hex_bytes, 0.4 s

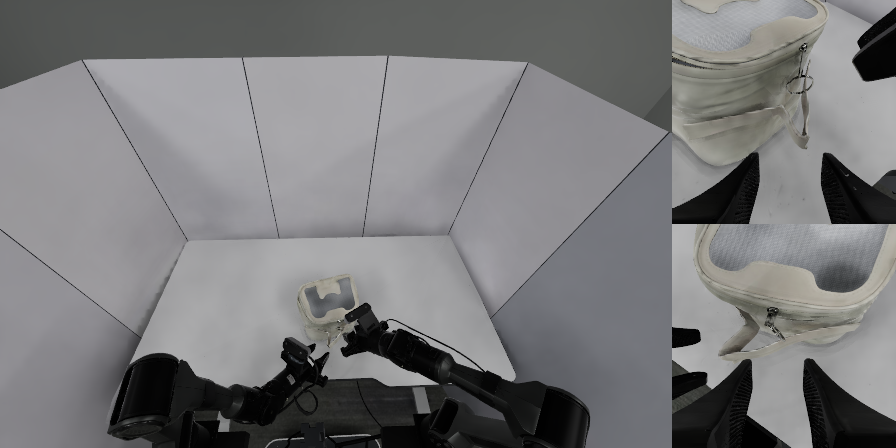R 54 751 306, -43 77 47, 82 12 56, 33. L -38 800 271, 53 50 68, 83 -16 -54, 42. Camera 904, 1 71 70, 100 -1 0

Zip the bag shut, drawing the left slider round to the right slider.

85E7D37B17EE7AF734A6480D8077FD80782D81492C
